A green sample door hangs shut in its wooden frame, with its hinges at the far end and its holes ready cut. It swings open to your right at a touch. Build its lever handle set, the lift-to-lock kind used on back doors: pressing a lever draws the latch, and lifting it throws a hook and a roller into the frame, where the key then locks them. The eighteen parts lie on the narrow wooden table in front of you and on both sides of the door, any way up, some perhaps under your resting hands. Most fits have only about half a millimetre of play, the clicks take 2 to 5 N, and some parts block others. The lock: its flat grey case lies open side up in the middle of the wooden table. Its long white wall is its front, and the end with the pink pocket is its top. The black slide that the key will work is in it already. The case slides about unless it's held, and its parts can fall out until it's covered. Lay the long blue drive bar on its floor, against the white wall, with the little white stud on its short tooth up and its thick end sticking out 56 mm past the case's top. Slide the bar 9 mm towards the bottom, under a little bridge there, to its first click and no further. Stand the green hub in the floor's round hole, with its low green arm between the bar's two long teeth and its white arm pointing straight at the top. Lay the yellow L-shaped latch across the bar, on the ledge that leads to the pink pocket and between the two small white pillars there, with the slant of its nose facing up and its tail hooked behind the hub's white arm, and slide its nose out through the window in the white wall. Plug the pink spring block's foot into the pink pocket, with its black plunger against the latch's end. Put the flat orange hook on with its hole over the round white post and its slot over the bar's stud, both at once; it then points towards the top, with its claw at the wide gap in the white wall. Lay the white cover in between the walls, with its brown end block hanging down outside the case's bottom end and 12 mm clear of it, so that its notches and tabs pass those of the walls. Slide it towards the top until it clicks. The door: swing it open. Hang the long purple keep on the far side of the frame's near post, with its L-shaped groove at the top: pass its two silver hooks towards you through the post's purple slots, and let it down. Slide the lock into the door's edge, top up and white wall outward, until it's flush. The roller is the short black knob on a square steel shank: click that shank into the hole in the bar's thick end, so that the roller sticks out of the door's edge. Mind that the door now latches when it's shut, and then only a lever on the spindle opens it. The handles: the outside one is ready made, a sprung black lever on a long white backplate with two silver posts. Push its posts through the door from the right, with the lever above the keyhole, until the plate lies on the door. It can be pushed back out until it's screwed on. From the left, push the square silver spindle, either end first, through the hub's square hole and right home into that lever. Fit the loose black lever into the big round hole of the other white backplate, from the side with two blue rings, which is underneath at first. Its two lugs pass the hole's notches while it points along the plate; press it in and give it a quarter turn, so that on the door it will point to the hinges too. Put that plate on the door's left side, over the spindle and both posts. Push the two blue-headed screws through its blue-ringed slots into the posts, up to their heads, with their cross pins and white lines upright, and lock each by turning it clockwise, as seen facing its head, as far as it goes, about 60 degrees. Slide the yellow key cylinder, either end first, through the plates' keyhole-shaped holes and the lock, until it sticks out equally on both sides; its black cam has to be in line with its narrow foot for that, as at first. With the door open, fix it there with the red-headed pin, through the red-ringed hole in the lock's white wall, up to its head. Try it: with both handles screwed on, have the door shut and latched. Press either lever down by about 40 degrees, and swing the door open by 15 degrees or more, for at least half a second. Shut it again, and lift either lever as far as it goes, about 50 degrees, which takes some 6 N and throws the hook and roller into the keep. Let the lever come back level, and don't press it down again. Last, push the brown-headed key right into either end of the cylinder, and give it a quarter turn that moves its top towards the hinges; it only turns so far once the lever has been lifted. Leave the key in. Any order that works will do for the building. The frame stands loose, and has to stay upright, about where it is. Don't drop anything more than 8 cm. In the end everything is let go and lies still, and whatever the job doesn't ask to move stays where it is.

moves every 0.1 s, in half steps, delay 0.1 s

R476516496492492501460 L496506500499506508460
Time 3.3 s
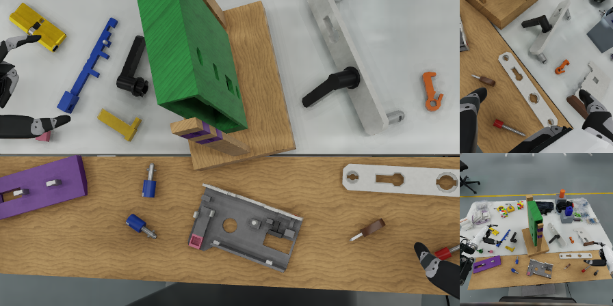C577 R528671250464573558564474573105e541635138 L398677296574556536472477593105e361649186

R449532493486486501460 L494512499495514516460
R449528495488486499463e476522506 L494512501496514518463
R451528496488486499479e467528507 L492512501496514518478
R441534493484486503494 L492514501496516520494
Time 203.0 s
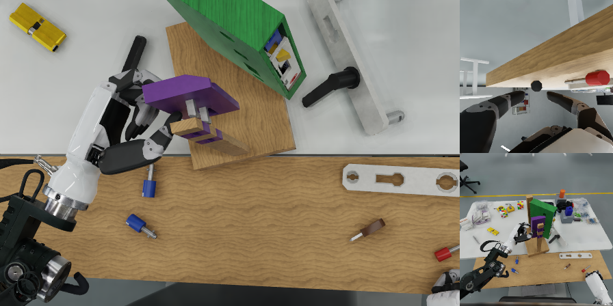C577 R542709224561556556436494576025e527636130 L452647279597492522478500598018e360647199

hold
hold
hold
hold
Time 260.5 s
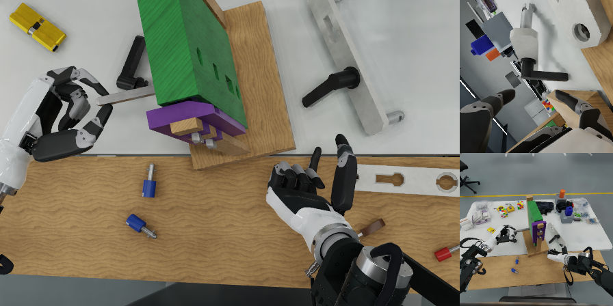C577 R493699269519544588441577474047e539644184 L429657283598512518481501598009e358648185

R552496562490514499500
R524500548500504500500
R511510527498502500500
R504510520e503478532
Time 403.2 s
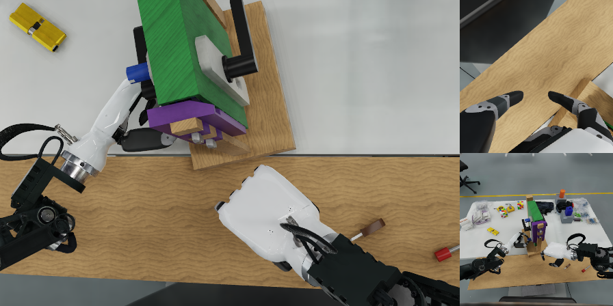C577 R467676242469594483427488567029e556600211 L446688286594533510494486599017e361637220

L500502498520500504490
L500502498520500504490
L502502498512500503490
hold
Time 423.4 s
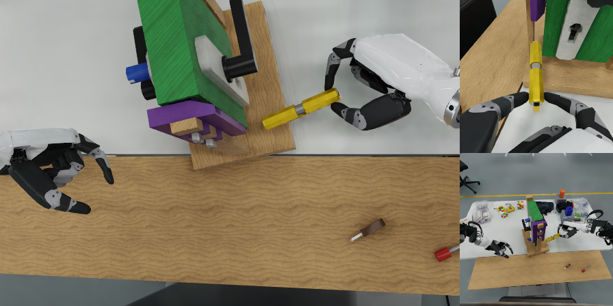C577 R493677286423560478471498596017e548613214 L421672257573531439524572565049e341601224

R498490542493512515490e467530513
R499498534493512513490
R497496528495510511490
R496496518499506508490
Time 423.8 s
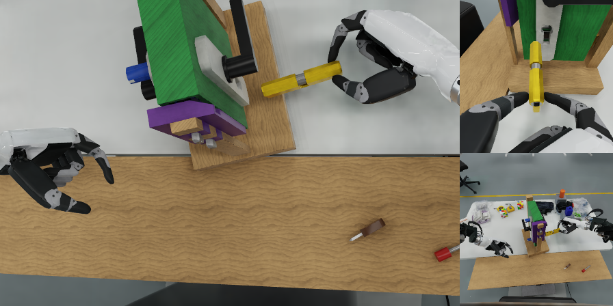C577 R494675293416551483480500598017e543618217 L420672257573531439524572565049e341601225

R487496509
R480496504
R480496502500502502490
R484494501
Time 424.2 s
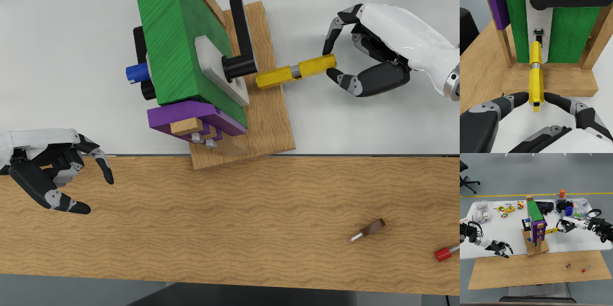C577 R491675295415550484481499598017e541619217 L420672257573532439523572565049e342601225

R490496499
R490496501
R488496501500502502490
R488496503
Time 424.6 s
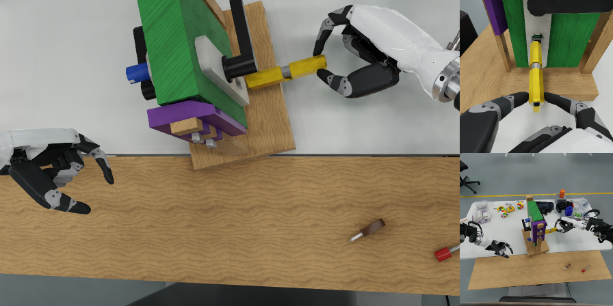C577 R489675295415550484482499598017e542619217 L420672257573532439523572565049e342601225

R494496501
R498496500
Re496508496
Re496510498
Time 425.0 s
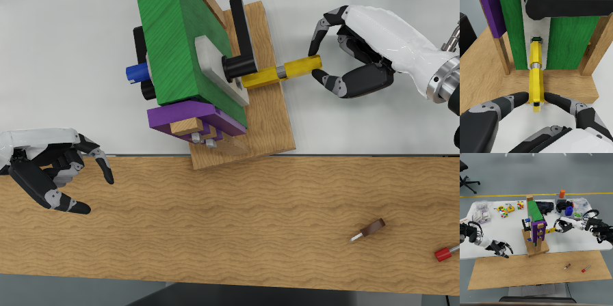C577 R488674295414550485482499598017e542619217 L420672257573532439523572565049e342601225

R498504498
hold
R500496502
R500496502
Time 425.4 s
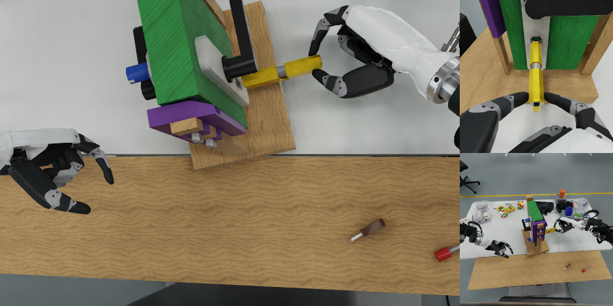C577 R488675295414549485482499598017e542620216 L420672257573532439524572565049e342601225

hold
hold
Re491528489
Re480552478
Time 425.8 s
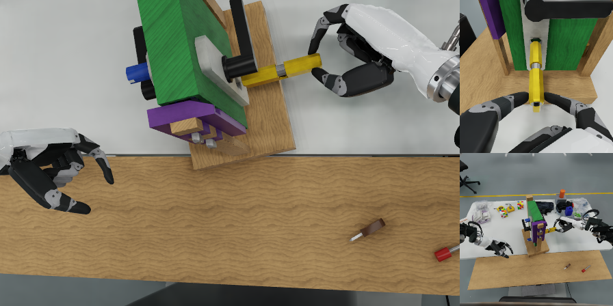C577 R488672296414550486482497598017e541621216 L420672257573532439523572565049e342601225

R497516490
R495522484492498503490
R497518486492498501490
R499516488494500499490
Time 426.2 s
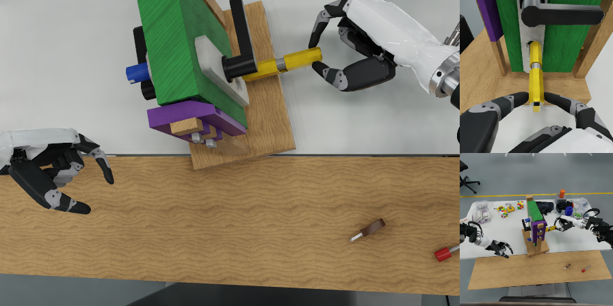C577 R489673296414549486482497598017e540625214 L420672257573532439524572565049e342601225

R497512488
R499510492
R500504496
hold
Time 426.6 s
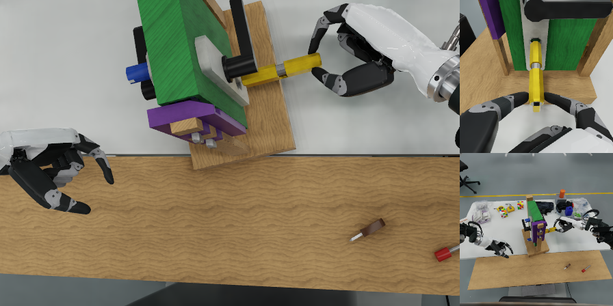C577 R488674295414549485482499598017e540626213 L420672257573532439524572565049e342601225

hold
hold
hold
hold
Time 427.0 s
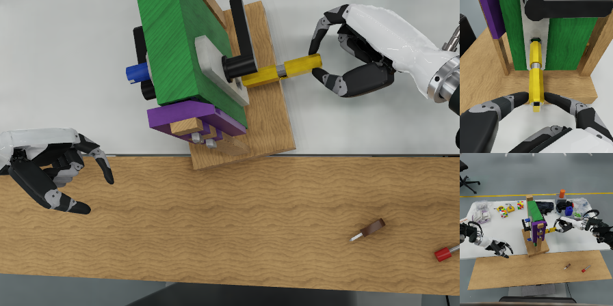C577 R488675295414549485482499598017e539626213 L420672257573532439524572565049e342601225

R498500500
R498500500498498500490
R496500498
R494498501
R494498501
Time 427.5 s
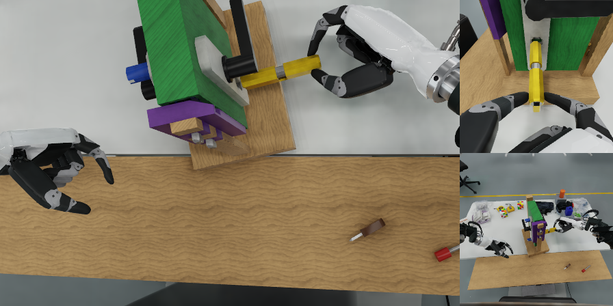C577 R487675294414549483481500598017e539626213 L420672257573532439524572565049e342601225

R496500500
R496500500
R494500499
R494500499
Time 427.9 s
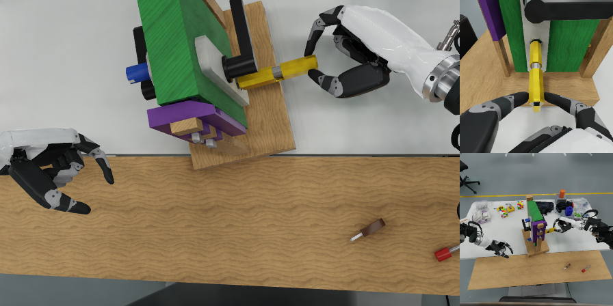C577 R486675294414549484481500598017e539626213 L420672257573532439523572565049e342601225

R494500499
R494500501
R494500499
R492500499
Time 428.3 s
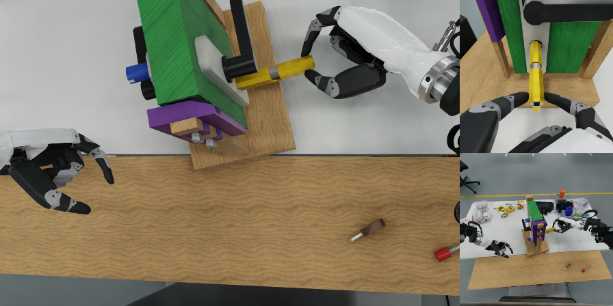C577 R486675294414549484481500598017e539627213 L420672257573532439524572565049e342601225

R492500497
R490500497
R488500495
R486500495
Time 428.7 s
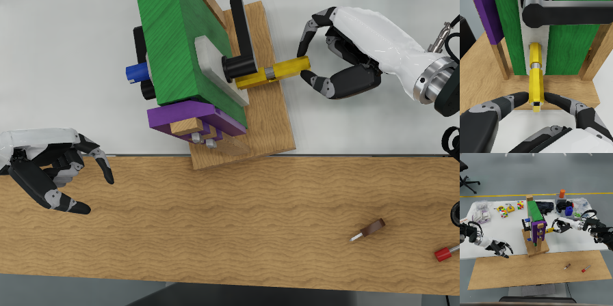C577 R484675294414549484482500598017e539627212 L420672257573532439524572565050e342601225

R486500495
R488500497
R488500497
R486500495
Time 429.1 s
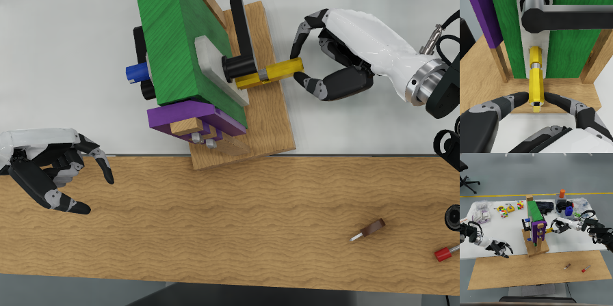C577 R482675294414549484481500598017e539628212 L420672257573532439523572565050e342601225

R486500495
R492500497
R490500497
R488500497
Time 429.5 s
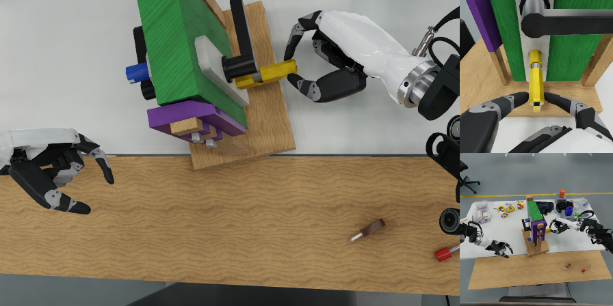C577 R480675293414549484482500598017e539628212 L420672257573532439524572565050e342601225

R486500495
R490500497
R490500497
R488500497
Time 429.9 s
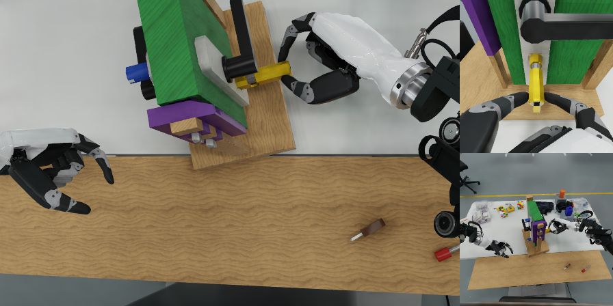C577 R478674293414549484481500598017e539629211 L420672257573532439524572565050e342601225

R486500495
R490500497
R490500497
R488500497
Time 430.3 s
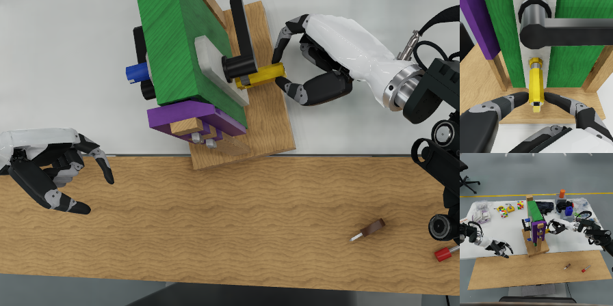C577 R476674292414549484481500598017e538630211 L420672257573532439524572565050e342601225

R486500497
R490500497
R490500497
R490500497
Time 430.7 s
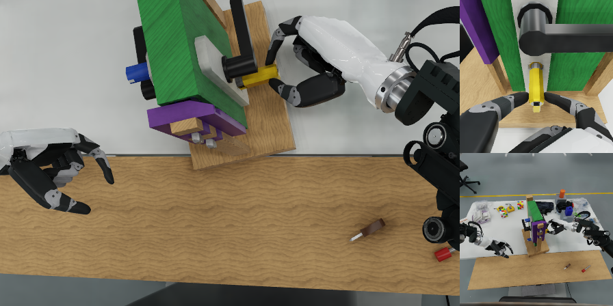C577 R474674292414549484481500598017e538630211 L420672257573532439523572565050e342601225

R488500497
R490500497
R490500497
R488500497
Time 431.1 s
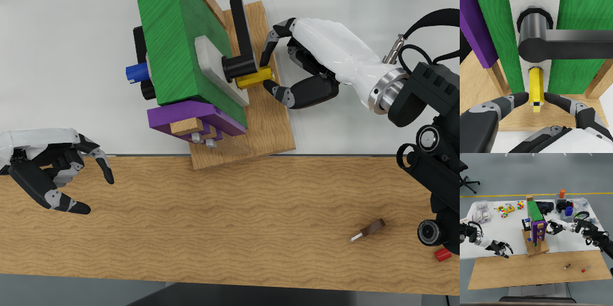C577 R473674292414549484481500598017e538631211 L420672257573532439524572565050e342601225

R486500497
R490500497
R490500497
R488500497
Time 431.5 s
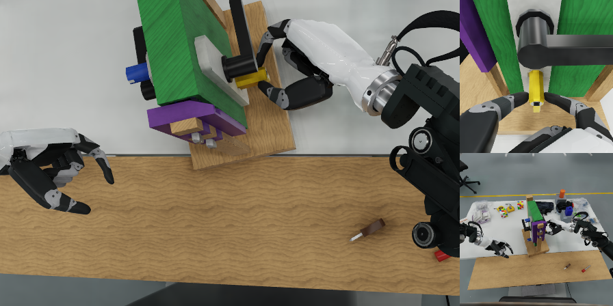C577 R471675291414549484482500598017e537631210 L420672257573532439524572565050e342601225

R484500495
R488500497
R490500497
R488500497
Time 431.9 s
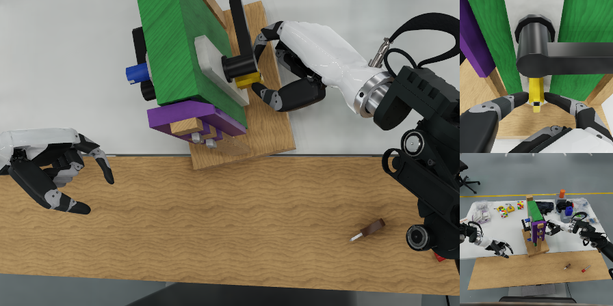C577 R469675291414549484481500598017e537632210 L420672257573532439524572565050e342601225

R488500497
R488500497
R490500497
R492500497
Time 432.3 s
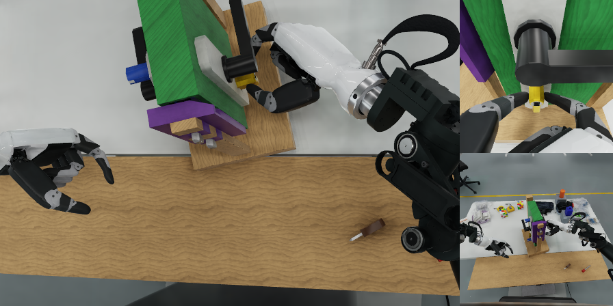C577 R467674291414549484481500598017e536632210 L420672257573532439524572565050e342601225

R494500499
R494500499
R496500498
hold
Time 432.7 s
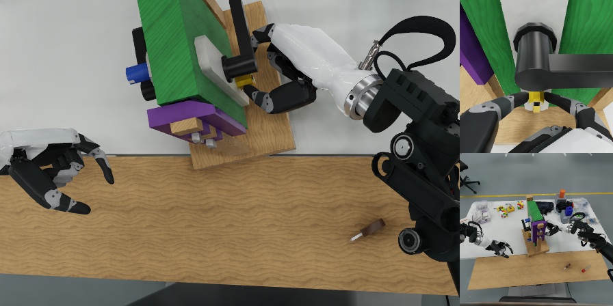C577 R466674290414549484481500598017e536632210 L420672257573532439524572565050e342601225

hold
hold
R496500498
R496500498
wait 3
R498500500500500500520
R500500500500500500520
R500500500500500498512
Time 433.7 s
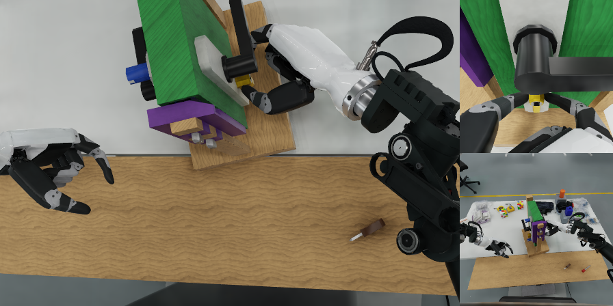C577 R466674290414548484481500598023e536632210 L420672257573532439524572565050e342601225

R502502500500502498505
R504502500
R504502502
hold
